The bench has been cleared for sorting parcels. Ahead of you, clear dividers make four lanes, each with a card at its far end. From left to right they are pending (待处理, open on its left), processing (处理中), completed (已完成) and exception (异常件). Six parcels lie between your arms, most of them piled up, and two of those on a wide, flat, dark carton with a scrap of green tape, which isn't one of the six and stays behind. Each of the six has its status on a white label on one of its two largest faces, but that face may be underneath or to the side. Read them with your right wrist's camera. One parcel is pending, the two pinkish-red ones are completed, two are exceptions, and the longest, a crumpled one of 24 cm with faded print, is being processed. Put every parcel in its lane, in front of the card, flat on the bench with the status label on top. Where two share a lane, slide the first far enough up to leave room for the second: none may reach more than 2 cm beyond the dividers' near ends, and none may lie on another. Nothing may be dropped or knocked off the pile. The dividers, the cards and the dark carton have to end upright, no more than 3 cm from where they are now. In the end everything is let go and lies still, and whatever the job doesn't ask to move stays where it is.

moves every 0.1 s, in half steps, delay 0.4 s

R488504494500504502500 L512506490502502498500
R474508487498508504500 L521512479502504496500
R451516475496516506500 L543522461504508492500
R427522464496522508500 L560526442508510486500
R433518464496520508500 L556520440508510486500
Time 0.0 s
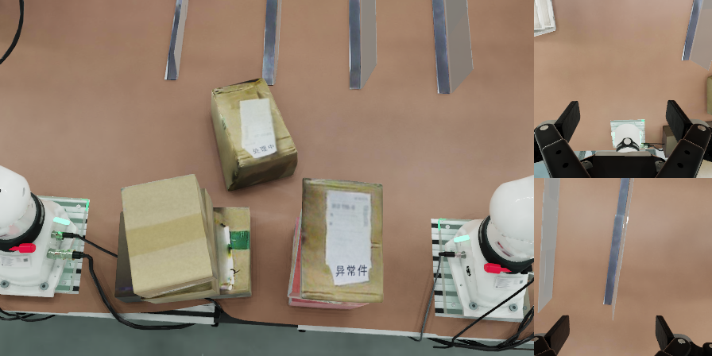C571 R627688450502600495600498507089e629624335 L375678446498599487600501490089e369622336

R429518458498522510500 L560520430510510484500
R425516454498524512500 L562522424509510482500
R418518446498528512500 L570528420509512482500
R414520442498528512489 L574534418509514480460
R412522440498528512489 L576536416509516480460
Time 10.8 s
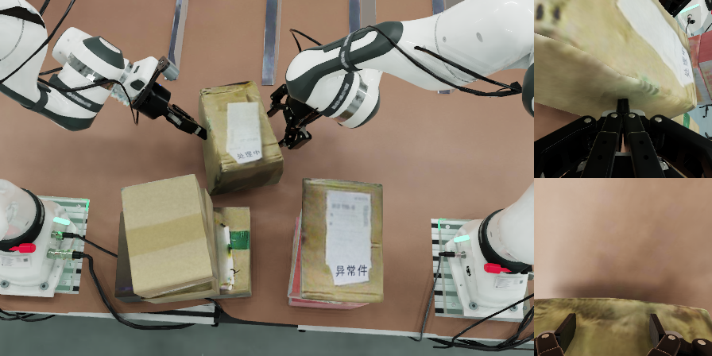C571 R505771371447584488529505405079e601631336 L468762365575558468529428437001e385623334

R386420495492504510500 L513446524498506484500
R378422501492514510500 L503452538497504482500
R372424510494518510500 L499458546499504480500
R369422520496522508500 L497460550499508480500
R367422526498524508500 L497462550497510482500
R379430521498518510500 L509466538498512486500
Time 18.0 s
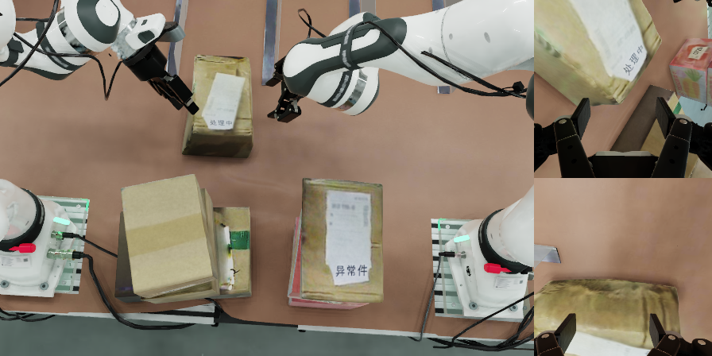C571 R504759386448585504503506400079e603628331 L461750371547580463564441452072e374620326

R525454481 L515492458531468535500
R524458483 L513500464531466535500
R522462483 L509514470531464533500
R522466485 L505524478529464531500
R522468485 L504542486529462531500
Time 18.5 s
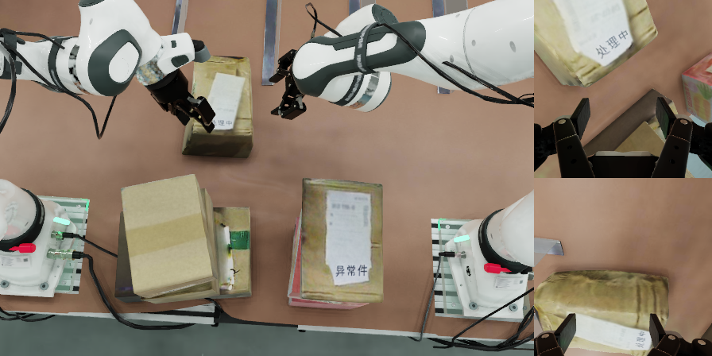C571 R505753385447585503503506400079e606625326 L467747361531593479583463457072e369619316

R520472487 L504556492527460531500
R520474487 L506576500525460529500
R520476487 L514586508521462525500
R518478489 L518568513514472516500
R518480489 L523568527510478510500
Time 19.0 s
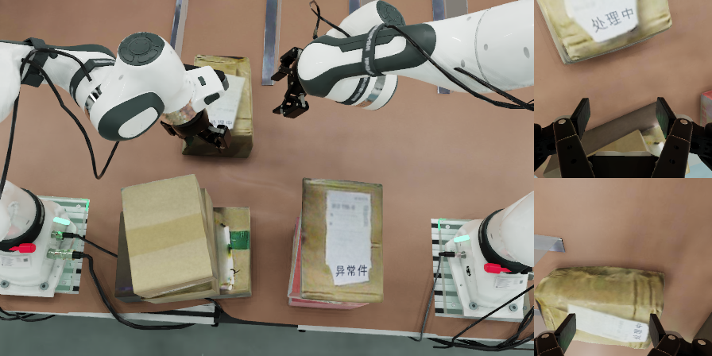C571 R506749384447585503503506400079e608624323 L469752352511599499596489473072e374619313

R518480489 L521570543510480506500
R518480489 L520552563512486502500
R516480492 L522534573512490500500
R514482494 L523514589516494496500
R510486494 L523500603520496493500
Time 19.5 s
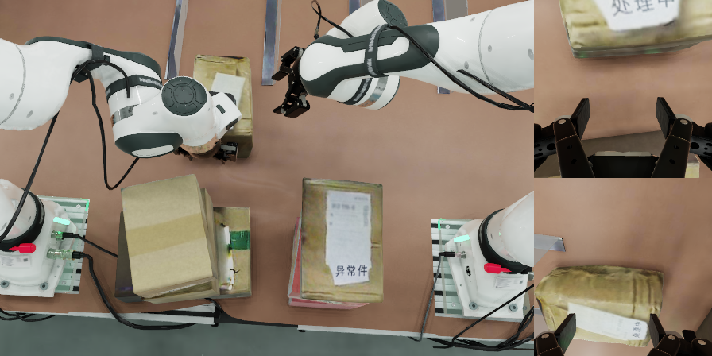C571 R506749383448585503503506400079e609623321 L469768353495600509599505491072e387622322

R506494496 L520492583518498493500
L518490586518498493500
R498504500 L519490592520498493500
R496506500 L516492582516498494500
R494504502 L517494588516498494500
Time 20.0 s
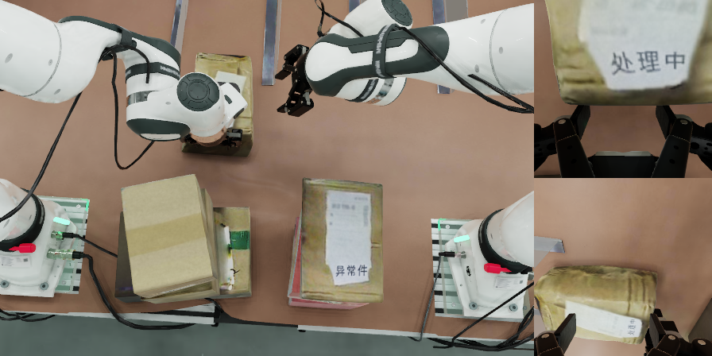C571 R508746382449586502504504400079e611622319 L470772366495599515600506494072e393624331

R494504502 L517496596518498493500
R496504504 L516496582516498494500
R496504504 L517496590518498493500
R496504504 L519494596520500493500
R496504504 L518492582518500493500
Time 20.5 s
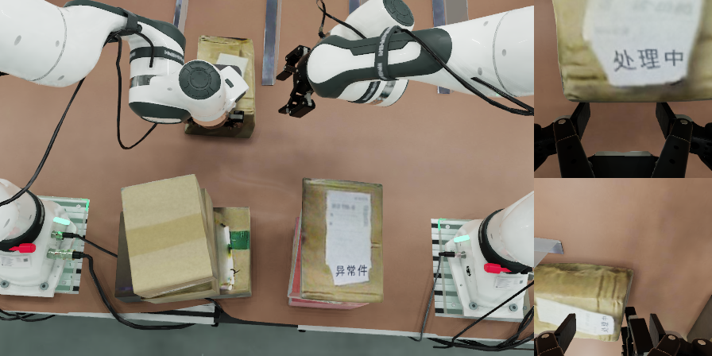C571 R509746382449586502504504400079e611622319 L471772381495597523600506494072e395626336

R494504502 L519492588516500494500
R494504502 L519492588518500493500
R494504502 L518492580516500492500
R496504504 L520492575516500492500
R496502504 L518494568514500492500
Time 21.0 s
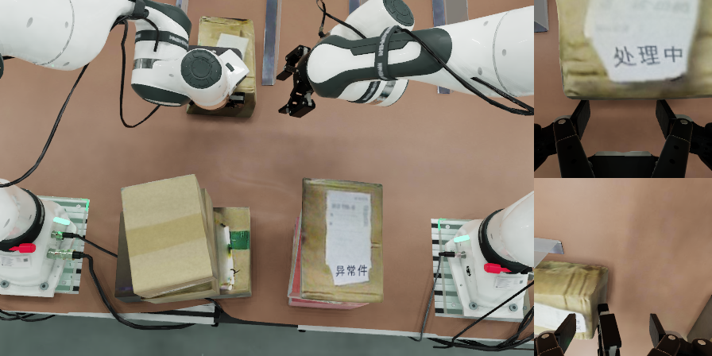C571 R509746382449586502504504400079e611622319 L471772393495595530600507494072e396628340

R494500504 L518492562514500494500
R494498506 L518492556512502494500
R494498506 L517490548512502494500
R496498504 L517490536510500494500
L517490532508500494500
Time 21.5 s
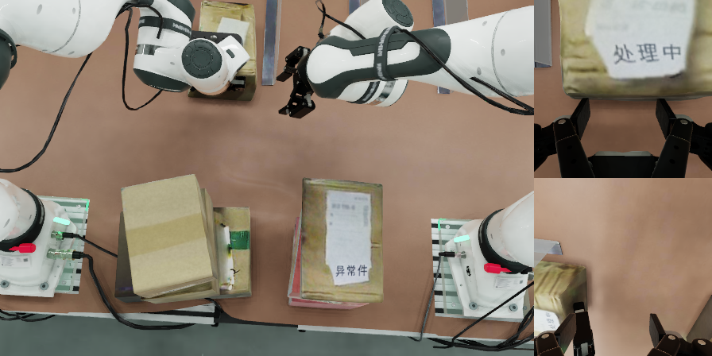C571 R509747382449586501504504400079e611622319 L472772405496593537600506494072e398630344

L517490530508500494500
L515490532508502494500
L515490536508502496500
L515490536508500496500
L513490530508502496500
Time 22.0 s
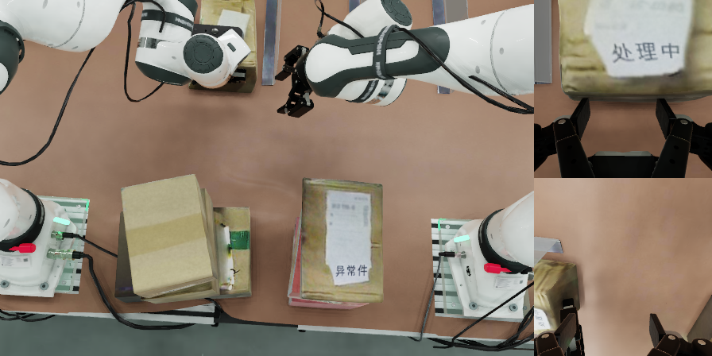C571 R508746382449586501504504400079e611622319 L472773409496592539600506494072e399631346

L513490526508502496500
L511490520506502496500
L511490518506502496500
L511490518506502496500
L511490518506502496500
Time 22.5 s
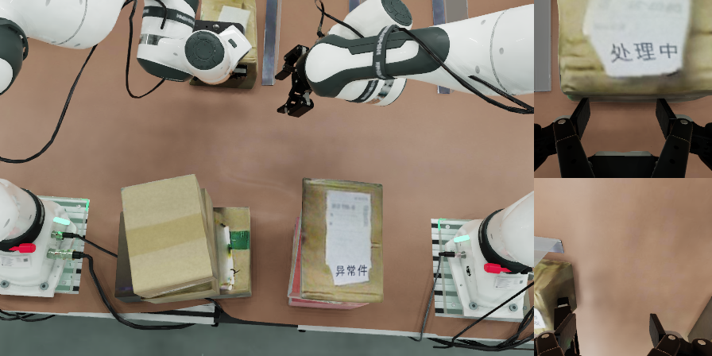C571 R508746382449586502504504400079e611622319 L473773412496592540600506494072e400632347

L510490516506500496500
L508492510
L506496504
L504498500
hold
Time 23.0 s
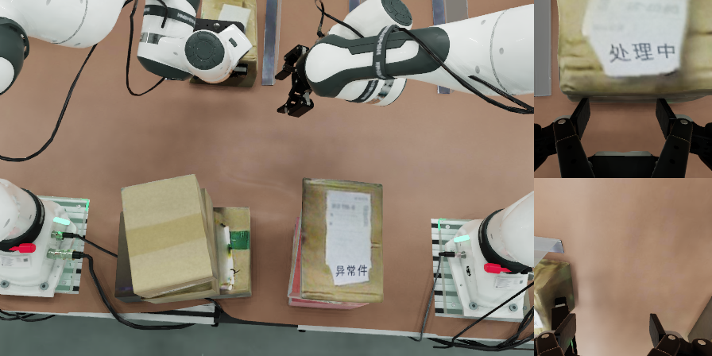C571 R508746382449586502504504400079e611622319 L473772414497591542600506494072e400632347

hold
hold
L500486488
R502500498 L499472478
R500494494 L497448462502504498500
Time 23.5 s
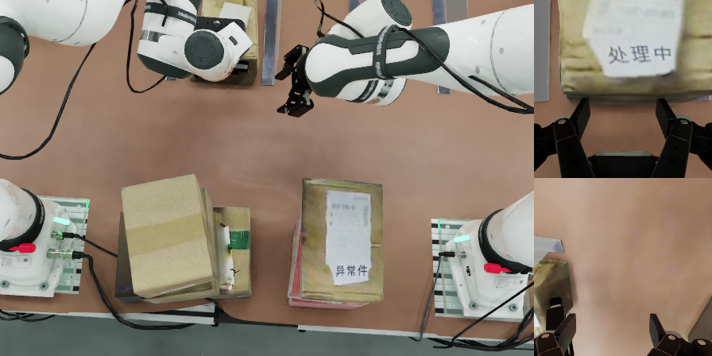C571 R508746382449586502504504400079e611622319 L474771415498590543600505494072e400632347

R500490488498498500500 L492424446
R500488486 L482422444504504500500
R497480478494498500500 L472416433506506502500
R495470472492498500500 L464414425506508504500
R495462464490498500500 L462412419508510504500
R497460468490498500500 L460430431506508506500
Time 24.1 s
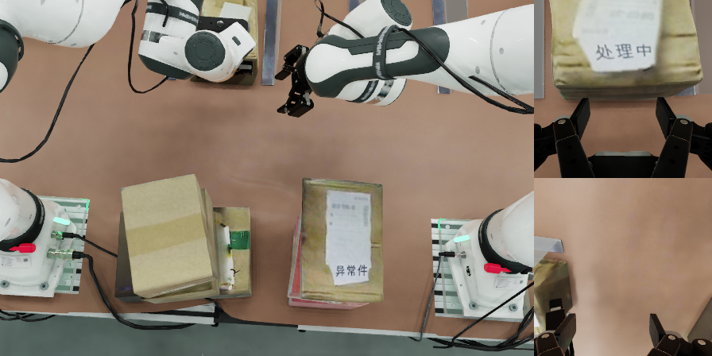C571 R508746382449586502504504400079e611622319 L479764411503589545600502491072e397629342

R497454462490498500500 L460430427508510506500
R499448458488496500500 L462430423508512506500
R499444452488496500500 L466426415510514506500
R501450458490498500500 L466438429508510506500
R501448456488498500460 L464434427510510506507
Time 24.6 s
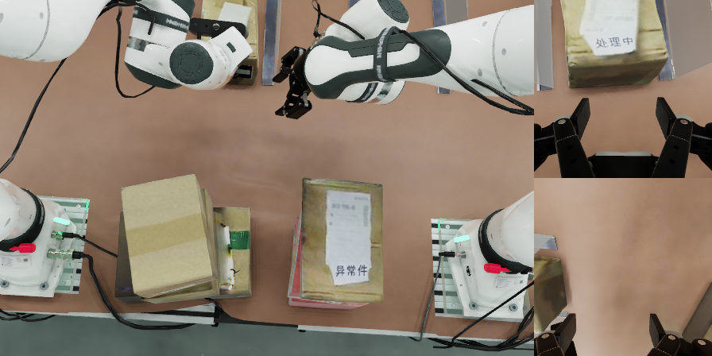C571 R506744379450586498506501400079e612621318 L478752401508587549599500484072e389623331

R499446452488496500460 L462432425512512508507
R498444446486496500460 L464428417514516508507
R499450456488496500460 L464440429510512506500
R499448452488496500460 L462438427512512506500
R499446448486496500462 L460438425514514506500
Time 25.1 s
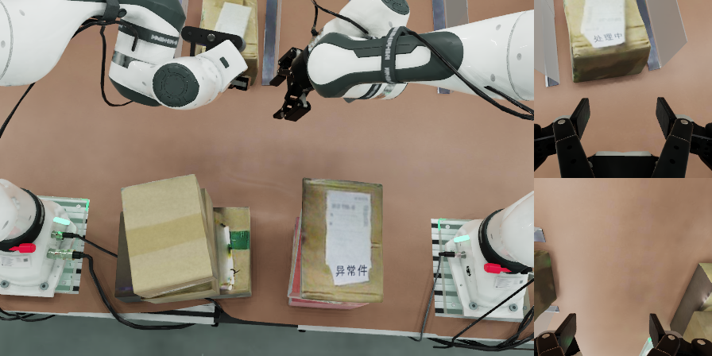C571 R505739374450586492508496400061e614620314 L479742392512583554597501476079e381620321

R496442442484494498476 L462434417516516508500
R499448452488496498493 L462446431512512508500
R499446452488496500500 L462442429512514508500
R498446446486496500500 L462442427514514508500
R498442440484494500500 L462438419514516508500
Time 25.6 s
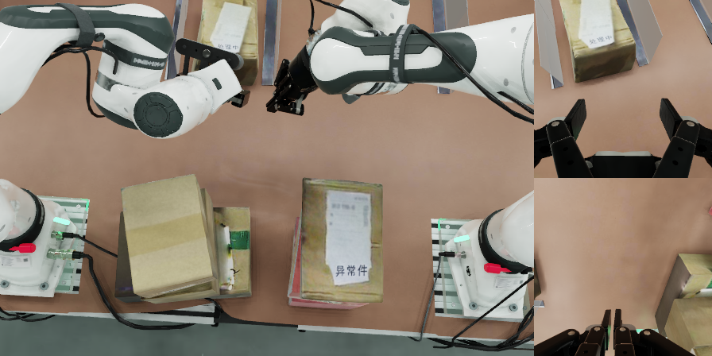C571 R503733367450585485511489401000e616620311 L479732380518578560594504467079e372619310

R499448450486496500500 L462450433512512508500
R497448448486496500500 L460448429512514508500
R494448444484496500500 L460448427514516510500
R492444436482494503500 L460446419514518510500
R494450446484496502500 L460456433510512508500
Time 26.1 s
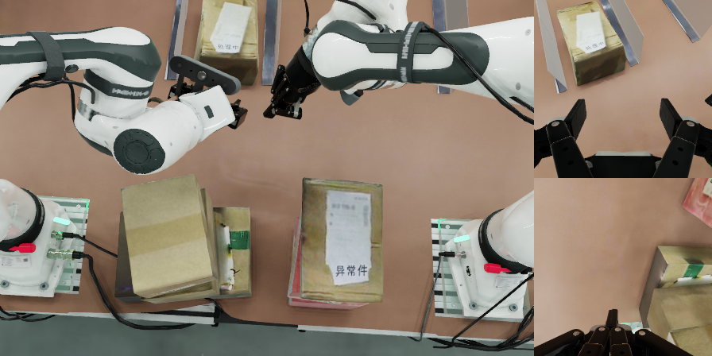C571 R502727360451584477514482403000e618619308 L479721368523573565590509458079e361620301

R492448444484496502500 L458456431510514510500
R490446440482496505500 L456456427512516512500
R488442432478494505500 L456454417514518514500
R488446442480496505500 L456464433510514512500
R486446440480496507500 L452464431510514514500
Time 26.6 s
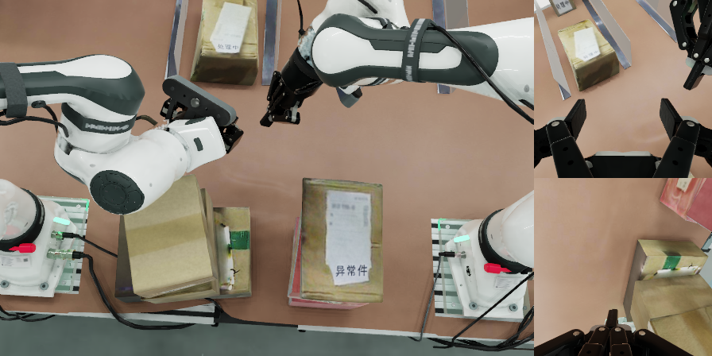C571 R500722352453583469518474405000e619619306 L479711355528567569584517449079e350623296

R484446436478496507500 L448466429508516516500
R482444426474496507500 L448464419511518518500
R484448438478496507500 L452472433508514514500
R482450438478496507500 L446472432508516516500
R480450435474496507500 L440474428507518520500
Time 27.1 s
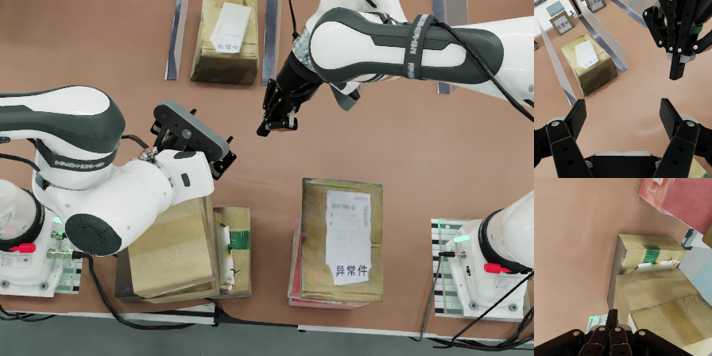C571 R498717344454579460521466408000e619619306 L477704343532562572577527442079e340627294

R476448427472494507500 L434474420507520524500
R478454441476496505500 L440480436505516520500
R474458441476496505500 L432484436505518520500
R468462439472494505500 L424490434503518524500
R464464431470494505500 L414494428503522528500e429534548
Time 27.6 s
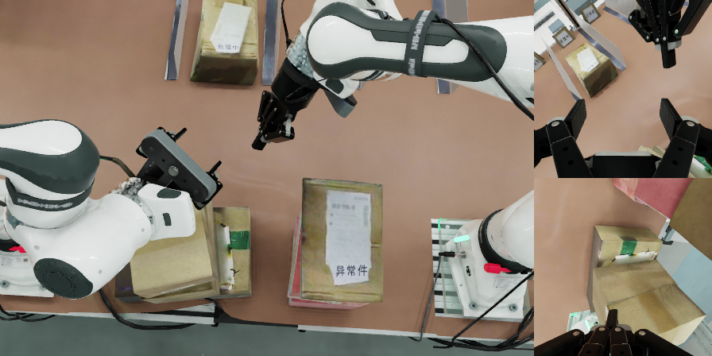C571 R496713335455574450525457413000e619619306 L472698329535559573568537437079e332630296

R466468445474494505500 L426498444501516522500
R466472447474494505500 L420502446499518524500
R464470447472494505500 L412510448499518528500
R462468441470494505500 L402514443497522532500
R467470451474496505500 L415514456497518524500
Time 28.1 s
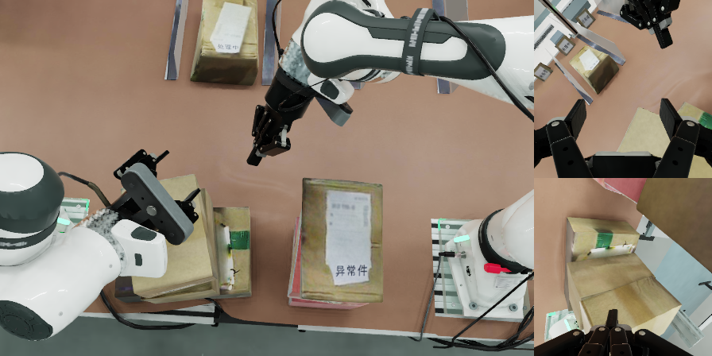C571 R494710327457569442528449419000e618619307 L464695317537559572556547432079e324633301

R467472451474496505500 L411516457497518524500
R467472449474494505500 L403522459495520526500
R464470447472494505500 L395530457495522530500
R467470455476496505500 L409528467495518526500
R469470461476496505500 L413528472495518522500
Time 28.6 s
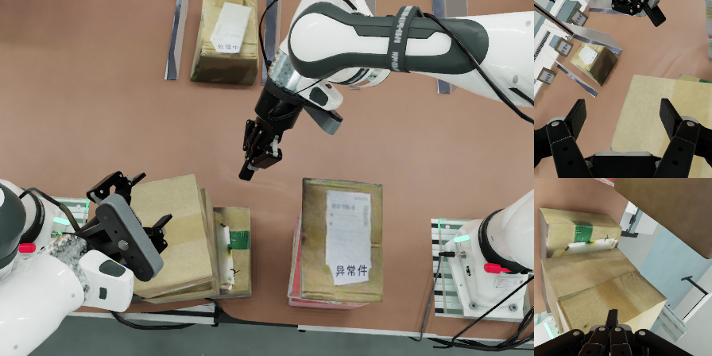C571 R490710320459563435530442424000e615620310 L455695309536562569544554428079e319635308

R471470463478496505500 L419528480495516522500
R473470465480496505500 L423530482495514522500
R475470469480498505500 L430528486495514520500
R477470471482498505500 L436526488493512518500
R479470475484498504500 L446524494492510514500
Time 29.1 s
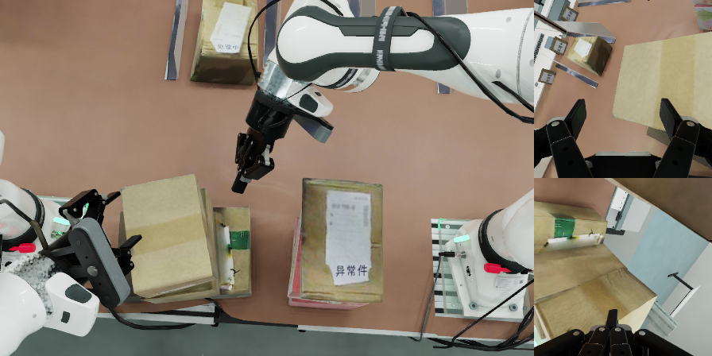C571 R487710314461557428533435431000e611621314 L443697301535566566530559425079e315639316

R479468477484498506500 L448524495492510514500
R479468477484500506500 L450524497494508514500
R481468477484500506500 L448526495494508514500
R481470477484498504500 L448526495492510514500
R481470477486498504500 L446526494492510514500
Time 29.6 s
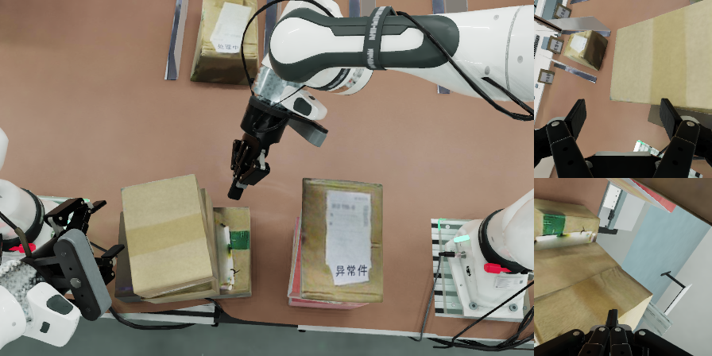C571 R486711312462555426533433433000e610622315 L438698299534568565525560424079e313640320

R481470479486498504500 L450522497492510514500
R483470482486500506500 L456520501494508512500
R486468484488500504500 L462520503494506510500
R486468484488500506500 L464520505494506510500
R486468484488500506500 L464522503494506510500
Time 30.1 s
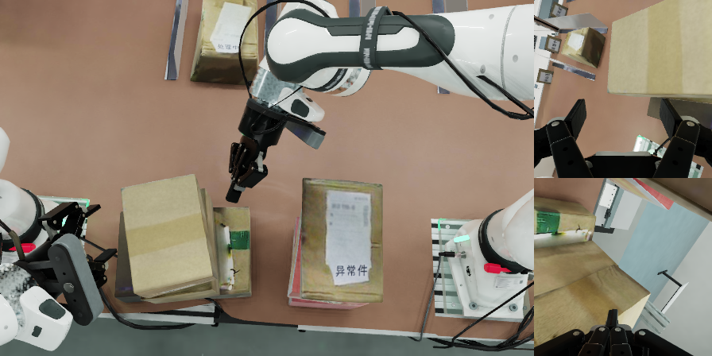C571 R485711311463554424534432435000e609622316 L435699297534569564522560423079e313641321

R490474488490500504500 L464520503494506510500
R494484492494500502500 L470516503494506508500
R496494496 L480506505494504504500
L490500502
L498498502
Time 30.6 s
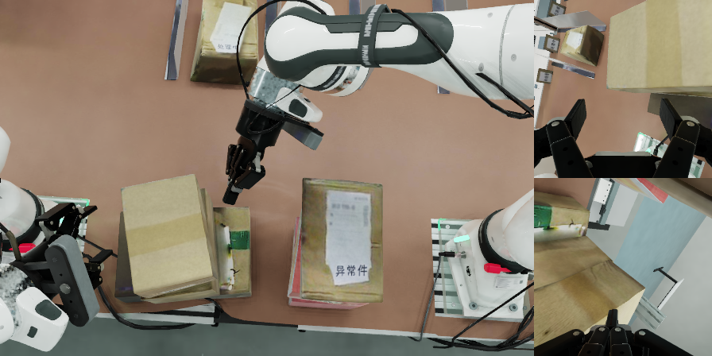C571 R484707309462549422535430438000e609622317 L432701297532571563518560422079e311642323

hold
hold
L504502496
L504502496
L502502496
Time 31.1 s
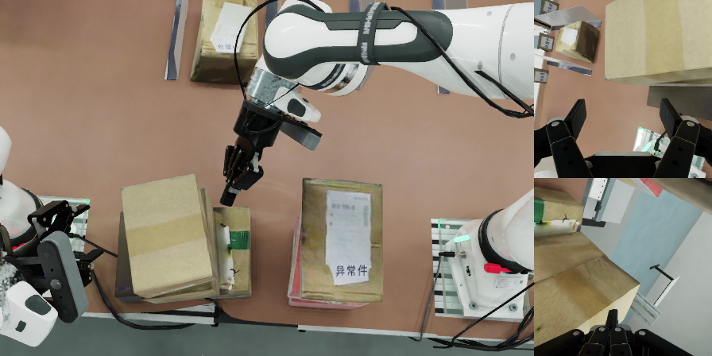C571 R483707308461548421535429439000e608622317 L430701298533572561517559421079e308645325

L502502496
L502502496
L502502496
L502502496
L502502496
L502500496
L504500496
L504498496
L502496496
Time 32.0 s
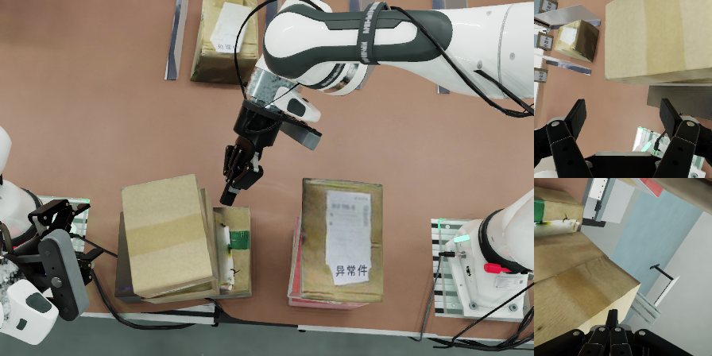C571 R483707309461548421535429439000e608622317 L430702298532573561516559421079e309645325

L502496498
hold
hold
hold
hold
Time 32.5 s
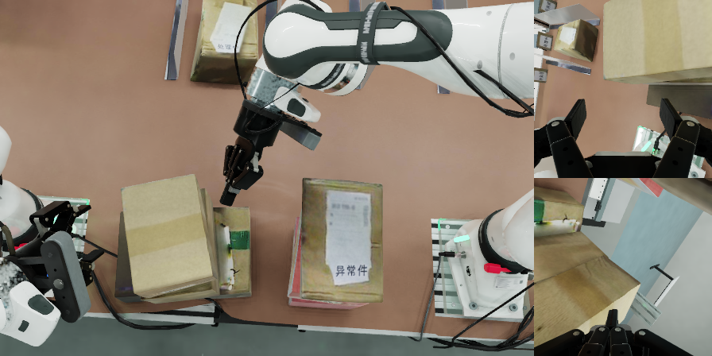C571 R483707309461548421535429439000e608622317 L430702297532573561516559421079e309645325

R500510500 L502512502
R500518500 L502526502
R498538500 L504552502
R496558500 L504576502
R492578500 L504596502
R490590500 L502606502
R492576498 L500586504
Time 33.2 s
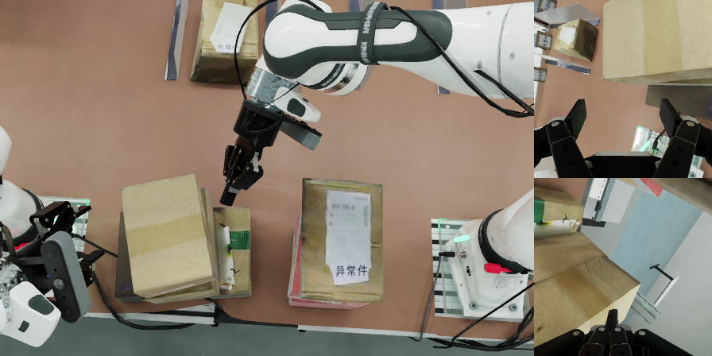C571 R483707308462548421535429439000e607623318 L431703297532573560517558420079e310644325

R490574496 L502582504
R486572496 L506582504
R476562493 L516572506
R470552491 L522560509
R464536489 L528536515
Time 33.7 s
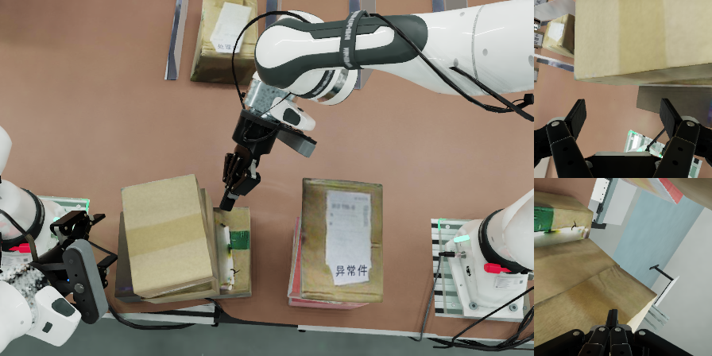C571 R482719309462547421534428440000e603625322 L432719298531573561516559421079e313640323

R458522491 L535518517
R458512493 L537504519506500496500
R458510495 L537496519508502496500
R460508495502502504500 L535490517508502494500
R460506493 L532486515508504494500
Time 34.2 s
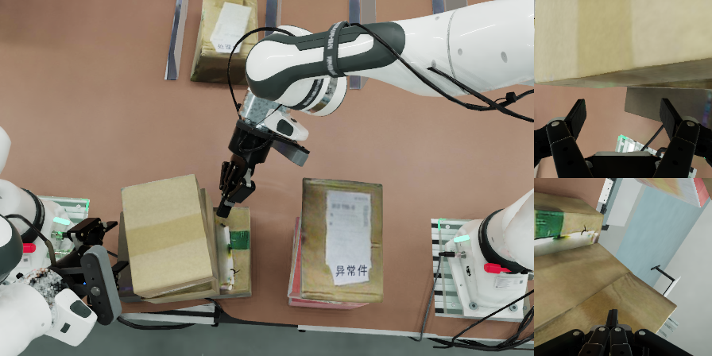C571 R478726307462548421535428440000e599628326 L435729297530575559516557419079e318636319

R460504493502504504500 L532484515508504492500
R458500491500504504500 L532482515508504492500
R454496491500506504500 L536478515508506492500e502498488
R448490489500508506500 L538474517510508490500e500500488
R456470489502506506500 L537452519512508490500
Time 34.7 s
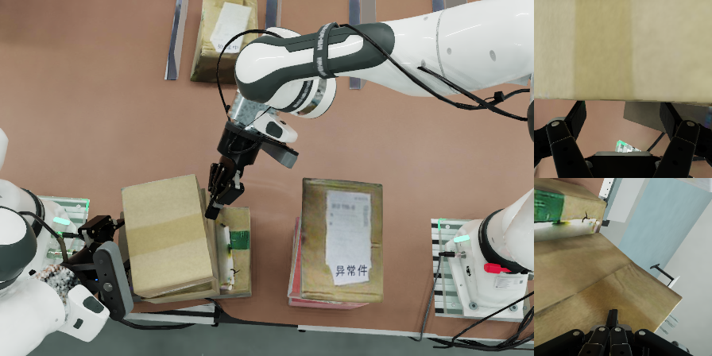C571 R474725307461547421536429440000e597629327 L438729298531575559517557419079e319635316

R462452491504506506500 L535430519514508490500
R468434493508504508500 L541412521522508487500
R472420493514502510500 L547400525528508485500
R476420493514502510500 L553402525528508487500
R480426491514502510500 L555412524526508487500
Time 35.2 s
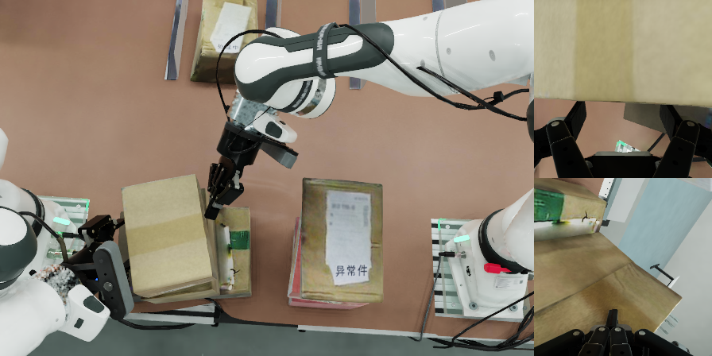C571 R474724307461547421537429440000e598628326 L438728298531574560518558420079e319635316

R478444489510502506500 L553430525520508489500
R478462489506504504500 L551446525516508492500
R476472489504504504500 L549456525516508492500
R474478489 L547462527514508494500
R474480487 L547462525514508494500
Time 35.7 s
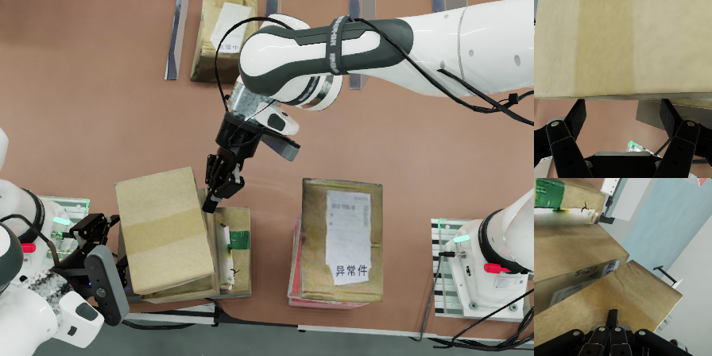C571 R474715308460550423540434436000e601626323 L439719298532568565519563425079e319635317

R474480487 L547462525514510494500
R474480487 L545462525514510494500
R474480487 L545462525514510494500
R478474487508502506500 L549452529520514495500
R484470488516500510500 L551444533528516497500
R490460494526498515500 L553432533538518495500
R494450498535496521500 L557426530546516493500
R498442502541496527500 L559420530554516492500
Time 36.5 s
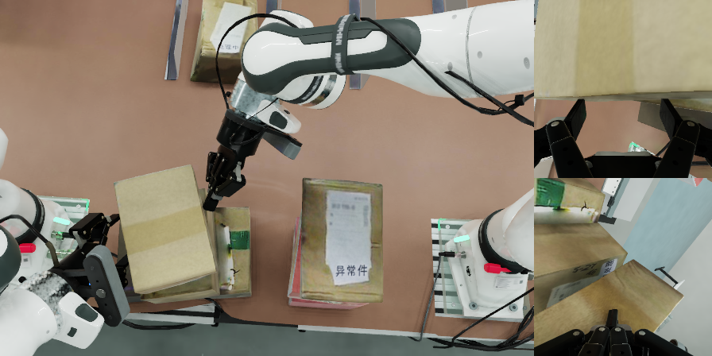C571 R475715308460551424540435435000e603625321 L439718299533567566519564425079e319635315

R502440506545496531500 L563418532558516494500
R508438508547494537500 L567418534562516496500
R510438510549492541500 L569418536564516500500
R512438510547492543500 L569422538564516504500
R510436508545490543500 L567424538562516506500
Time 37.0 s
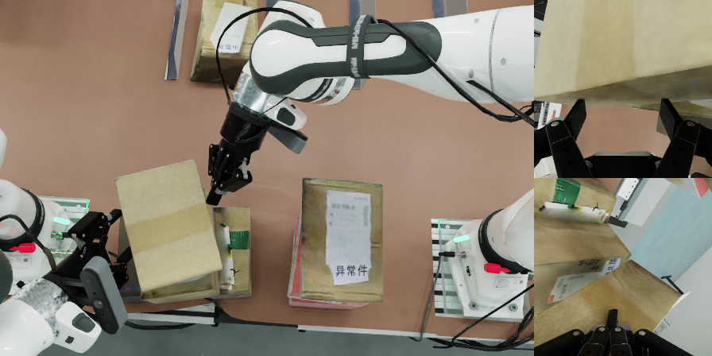C571 R477709311458558430548449429000e608622315 L442711301539552576516577438079e320634312

R510438506541490543500 L565430540560514510500
R510438504537488545500 L563432542558514512500
R508440500533486547500 L561436544556514514500
R508440498531486549500 L561440546554514516500
R508442496529484549500 L557444550553514519500e513496480
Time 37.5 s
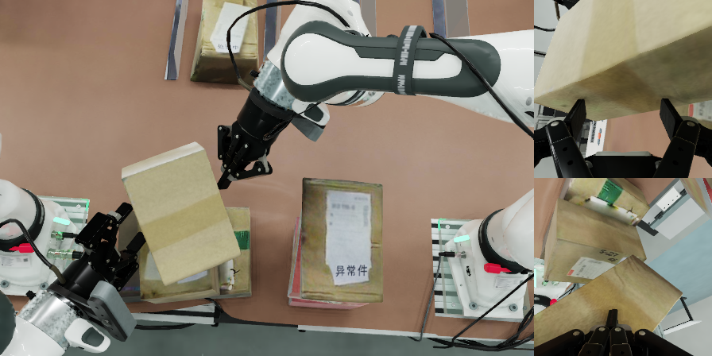C571 R483700316449566445563486424000e619619303 L450701304548524585509594468079e324632304

R508444492529482549500 L554448556553514521500e508500484
R510448488527480547500 L552450561551512525500
R510452486527478547500 L548452565549510527500
R509456482525476547500 L548454565547510529500
R511458480521474547500 L548454565545508529500
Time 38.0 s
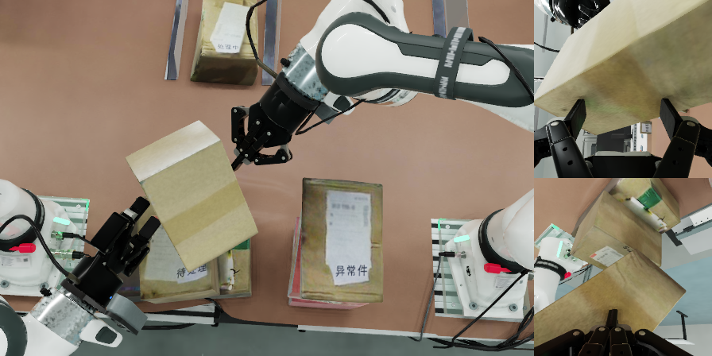C571 R488693322438562451570515430000e627619296 L457693306555507583500600492079e327631302

R511460476519472547500 L546456567543508531500
R511462472517470548500 L542454569541506531500
R509464472517468550500 L540456573539506533500
R509466472517466550500 L538454575539504533500
R507468472517466548500 L536456579537504535500
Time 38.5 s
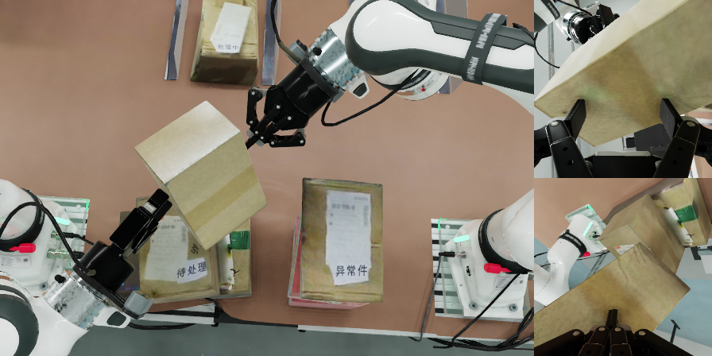C571 R492689329429553454570545445000e631619293 L464689310562497578484597517079e328630303

R505472476517464548500 L532456581537502535500
R503478478515464548500 L532460583535502535500
R499482482515462548500 L530464583535500537500
R498488486515462546500 L530470585533500539500
R496490490515462546500 L532474583533500539500
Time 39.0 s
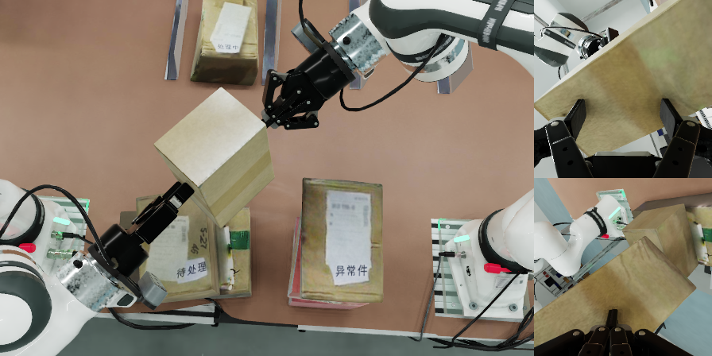C571 R498686335424541450561571464000e632619295 L473686314569498572466587536079e329630305

R492488494515460546500 L534478581531502541500
R490486496515460546500 L538482577529502543500
R490488496517458544500 L538488579527502545500
R492492494519458541500 L538492581527502545500
R494498492523456541500 L536496585527502547500
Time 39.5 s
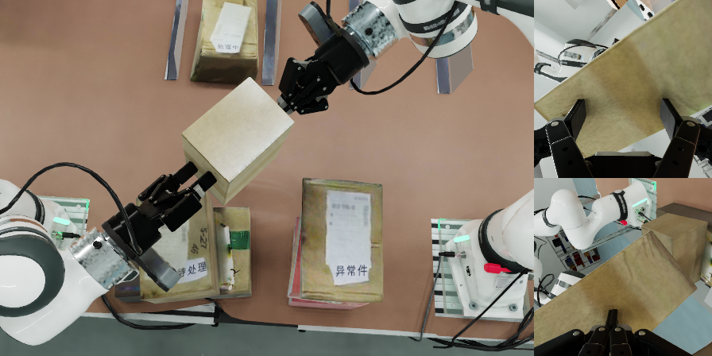C571 R504686341424528441544588485000e629618302 L480685320573503569449570550079e329629306

R496504490523456541500 L537500587529502547500
R500510488525456539500 L537506591529502549500
R502516490525456539500 L535512595527500549500
R504520492529458537500 L535518595527500551500
R504522494529460537500 L533520597527502551500
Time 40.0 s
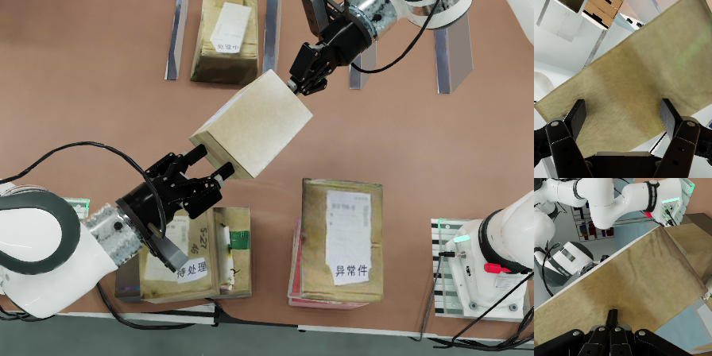C571 R508686349429518431520598504000e623619314 L485686326574515565437547562079e331628306

R504528492533462535500 L531524597528502553500
R502532492533464533500 L529524597528504553500
R500536492537466531500 L527524595530504553500
R498540490539470529500 L527522593529504551500
R496542488541472527500 L525522591529504551500
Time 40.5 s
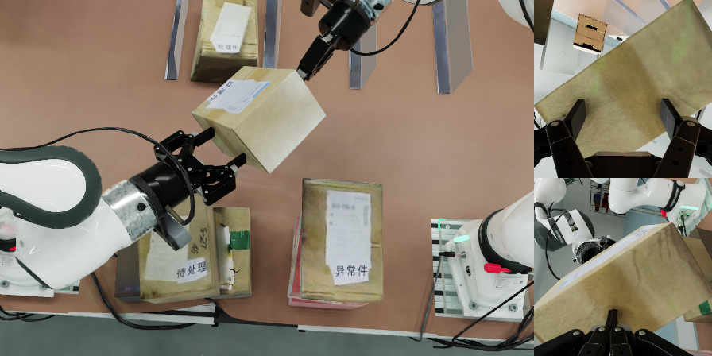C571 R512691357438517424495597525000e617622325 L489692334572528563431519570079e335626307

R494546486543474525500 L527520589529506549500
R494550484545478523500 L525522589531504549500
R492552484547482521500 L525520591533504549500
R489552480546484517500 L527520589535504547500
R489550476546486517500 L529518589537504545500
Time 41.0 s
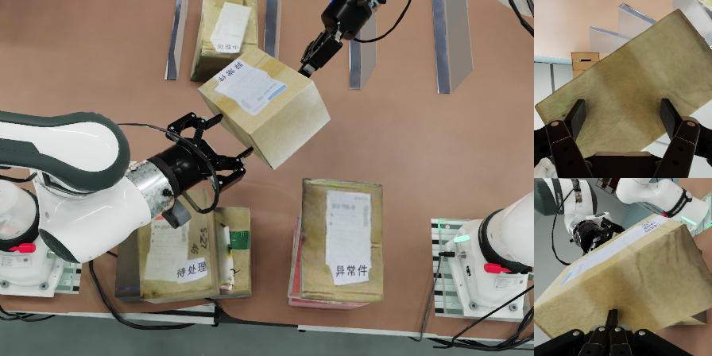C571 R517698363443526422474584547000e615624330 L491701342566540563436486575079e344623308

R485534464534488511500 L528502573529504531500
R485530458532490509500 L532498565527504527500
R483526454530492507500 L534492561529506523500
R481522453528494507500 L536486557529506519500
R481518451524494505500 L538482555527508517500
